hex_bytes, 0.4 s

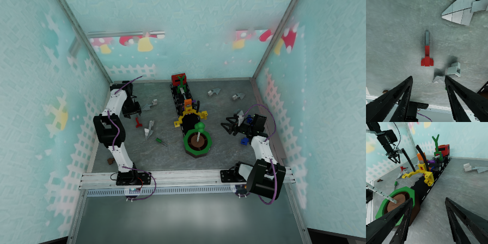R 238 797 434, -75 33 57, 65 25 71, 60. L -319 844 508, 1 100 -4, 95 0 33, 59. Camera 953, -1 88 48, 100 1 0

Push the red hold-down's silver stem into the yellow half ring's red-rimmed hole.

8008008008008008005CF85F8029777F588181E96E
